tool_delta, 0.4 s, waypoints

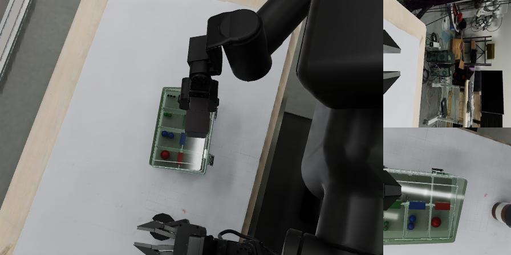R 12 1002 255, -4 95 -30, -100 -1 9, 0. L -96 933 -9, -95 27 15, 16 0 99, 25. Camera 1103, 0 97 23, 100 0 0

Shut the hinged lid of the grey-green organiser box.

R502485528500493507500 L500499501500500500501
